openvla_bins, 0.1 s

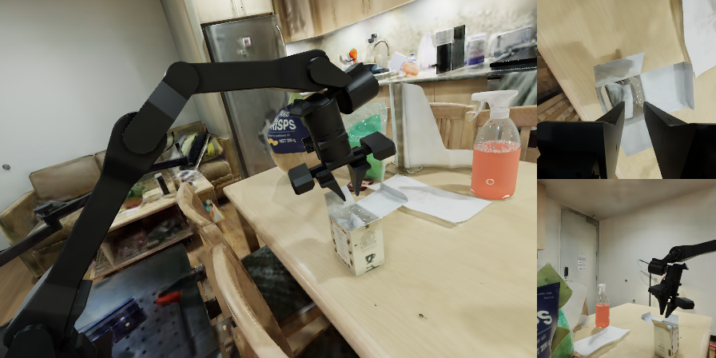R 157 28 507, 41 79 46, 91 -40 -13, 22. Camera 408, -23 -90 -38

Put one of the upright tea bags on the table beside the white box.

128 129 128 125 124 127 66
